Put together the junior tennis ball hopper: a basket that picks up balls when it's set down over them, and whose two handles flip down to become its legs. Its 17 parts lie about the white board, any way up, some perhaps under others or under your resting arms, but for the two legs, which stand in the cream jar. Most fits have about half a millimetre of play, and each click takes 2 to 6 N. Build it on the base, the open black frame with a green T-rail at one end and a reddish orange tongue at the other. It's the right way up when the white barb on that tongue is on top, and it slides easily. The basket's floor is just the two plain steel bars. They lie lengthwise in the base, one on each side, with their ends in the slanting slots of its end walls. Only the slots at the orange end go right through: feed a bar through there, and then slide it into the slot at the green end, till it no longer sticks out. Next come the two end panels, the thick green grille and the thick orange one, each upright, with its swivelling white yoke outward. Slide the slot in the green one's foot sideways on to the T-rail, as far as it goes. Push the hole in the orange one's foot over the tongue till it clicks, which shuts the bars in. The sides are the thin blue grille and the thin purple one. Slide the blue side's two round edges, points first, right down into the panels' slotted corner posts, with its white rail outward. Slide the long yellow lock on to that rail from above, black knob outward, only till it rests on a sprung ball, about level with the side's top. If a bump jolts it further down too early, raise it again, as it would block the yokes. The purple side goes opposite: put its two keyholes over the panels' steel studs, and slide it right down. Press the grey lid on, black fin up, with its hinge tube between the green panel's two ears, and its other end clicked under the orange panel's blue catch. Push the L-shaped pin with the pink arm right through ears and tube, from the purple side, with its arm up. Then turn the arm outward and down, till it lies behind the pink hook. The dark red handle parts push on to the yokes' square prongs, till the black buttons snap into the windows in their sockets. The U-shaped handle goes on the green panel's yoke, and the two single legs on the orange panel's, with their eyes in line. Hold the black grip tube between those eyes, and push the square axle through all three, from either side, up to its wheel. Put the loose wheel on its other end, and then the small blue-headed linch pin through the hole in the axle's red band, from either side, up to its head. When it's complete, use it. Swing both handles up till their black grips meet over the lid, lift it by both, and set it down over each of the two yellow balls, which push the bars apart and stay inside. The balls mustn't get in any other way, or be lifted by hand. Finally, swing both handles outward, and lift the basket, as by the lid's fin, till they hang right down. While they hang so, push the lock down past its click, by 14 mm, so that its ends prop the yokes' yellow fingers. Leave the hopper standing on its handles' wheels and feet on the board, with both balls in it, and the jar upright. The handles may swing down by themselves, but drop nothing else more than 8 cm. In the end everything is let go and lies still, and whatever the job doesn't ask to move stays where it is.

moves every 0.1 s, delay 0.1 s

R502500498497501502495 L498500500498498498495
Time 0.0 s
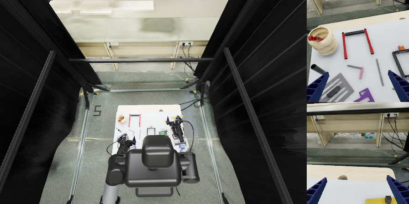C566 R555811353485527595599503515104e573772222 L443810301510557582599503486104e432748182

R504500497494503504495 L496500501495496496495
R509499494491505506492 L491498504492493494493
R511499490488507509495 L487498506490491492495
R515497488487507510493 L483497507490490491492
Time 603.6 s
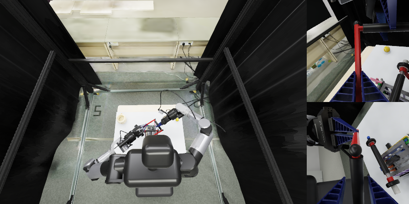C566 R510786317422552464527579555039e593715298 L489790323574518565557533425011e394753231

hold
hold
R501501500
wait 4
R501500500500500500461
R500500500500500500461
R500500500500500500475
R500500500500500500483
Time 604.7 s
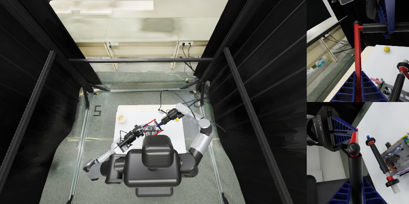C566 R510786317423552464528579555018e593715298 L489790323574518565557533425011e394753231

R500500500500500500483
R500500500500500500483
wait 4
L500500500500500500514
L500500500500500500514
L500500500500500500511
hold
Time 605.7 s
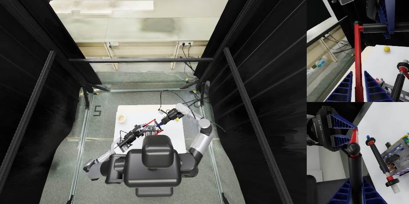C566 R510787317423552464528579555018e593715298 L489790323574518565557533425023e394753231

hold
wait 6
L491498492
L482496485
L477495481
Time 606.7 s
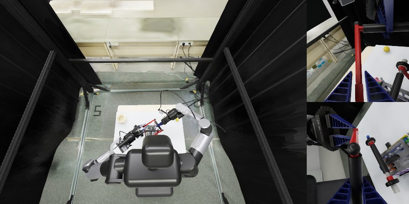C566 R510787317423552464528579555018e593715298 L486790321574518565557534425024e393751229

L477494481
L480499485501500501513
L482504489501501502513
L480510490504504506520
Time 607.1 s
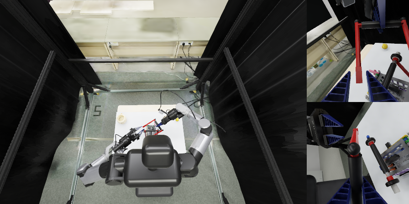C566 R510787317423552464528579555018e593715298 L478788314574518565557535425032e388743223

L478514491508506511514
L480518493509507513519
L483519495509507512513
R504491503500499500490 L486522497509507512519
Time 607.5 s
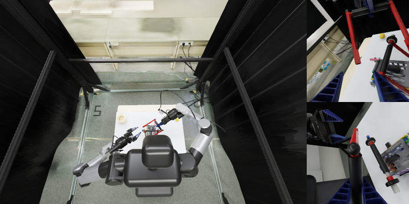C566 R510787317423552464528579555018e593715298 L471794311577522560543551426057e385737224

R509483507501499499490 L487524498509507513514
R511475514505496495490 L489525500510507513520
R512473516508493492490 L491525502510508513514
R509479515511492491490 L494526504509508512507
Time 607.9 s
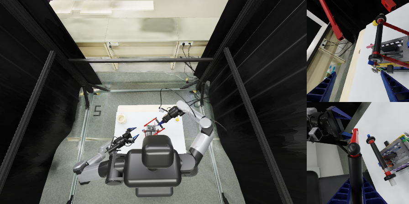C566 R514780320427557462528575559018e593710298 L466803310578530555524568430082e384738228

R507488513511491489490 L495526505510507512500
R503492510511490489490 L498526506510507512500
R500494511511490489490 L500526507509507512500e505510515
R499499510511490489490 L504526511509507512500
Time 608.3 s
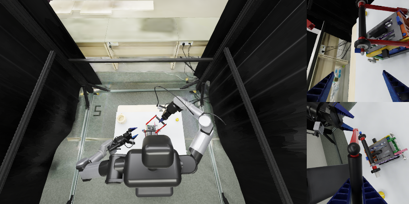C566 R516775325442573465529560575018e588701301 L465814312578537551502580440085e386742232

R497501510511490489490 L508526512508506512500
R496504510510490489490e476480508 L510521512506504508500
R494506510511490489490e474482507 L510516511503502504500
R495510510511490488490 L505509506
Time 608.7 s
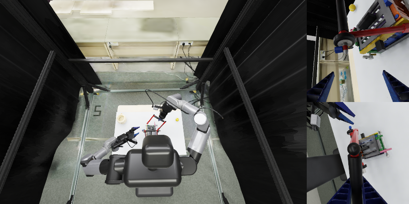C566 R514776330459586470525542587018e579694304 L468824317576543549486584448085e389747238

R493511508511490489490 L501503502
R491514507511490489490
R490516506511490489490
R489519505510490489490
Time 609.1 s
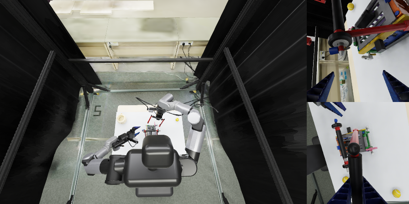C566 R511782333477595481517523596018e569690306 L469825318576543549485585449085e390749240

R489520505510490488490
R487525503510490489490e471511506
R484528502510490490490e472518505
R488519498505494495490
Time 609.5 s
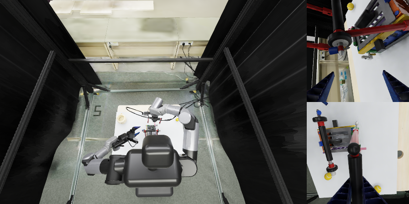C566 R506791335494600495505505600018e557692307 L469825318576543549485584449085e390749240

R490516498502497498490
R491520501502499498490
R491522498502499497490
R493517500502499498490e492519502
